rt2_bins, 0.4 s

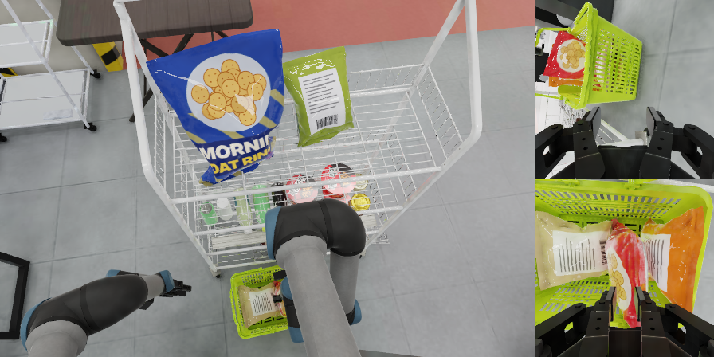R 281 -108 279, -1 -2 -100, 11 -99 2, 22. L 374 301 200, -20 -82 -53, -15 56 -81, 50. Camera 152 1 1651, 42 -7 -91, -15 -99 1

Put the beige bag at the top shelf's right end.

0 128 120 127 130 129 130 189 128 128 128 128 128 128 105
